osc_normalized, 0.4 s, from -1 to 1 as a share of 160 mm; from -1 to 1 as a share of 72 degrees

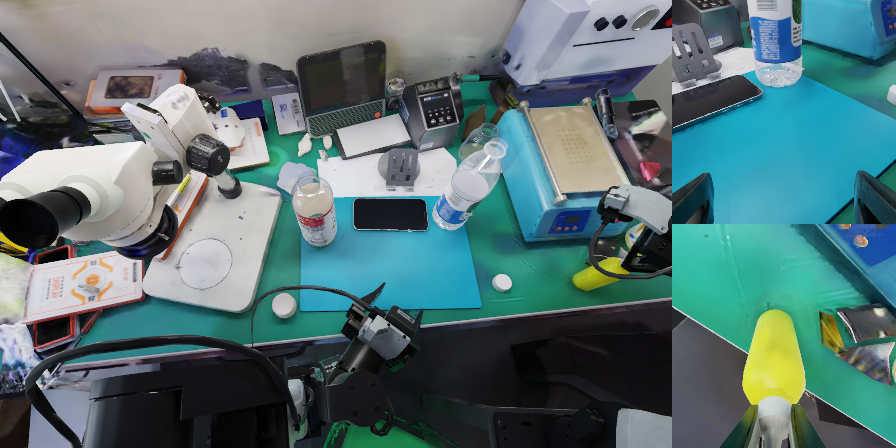R 249 -411 121, -3 -2 -100, 73 -68 -1, 16. L 188 -64 53, 82 -54 -19, -55 -83 -3, 70. Camera 78 31 596, 42 2 -91, 4 -100 -1

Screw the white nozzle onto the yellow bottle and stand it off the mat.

[0.000, 0.000, 0.000, 0.000, 0.000, 0.000, 0.97, -0.001, 0.000, 0.002, -0.004, 0.000, -0.001, -0.42]
